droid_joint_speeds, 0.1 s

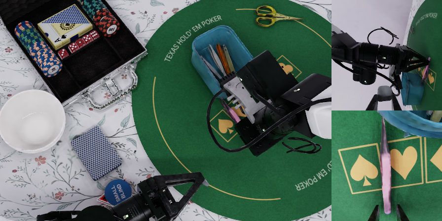R joints 35 103 59 -37 0 0, 273 -206 21, 13 9 -99, 58 -82 0, 21. L joints -78 119 44 75 -18 90, 156 -80 137, 50 -87 0, 0 0 -100, 17. Camera -16 6 879, 36 -5 -93, -1 -100 5

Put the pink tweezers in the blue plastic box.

[0.00, 0.03, -0.02, 0.01, 0.00, 0.00, 0.83, 0.00, 0.00, 0.00, 0.00, 0.00, 0.00, 0.84]
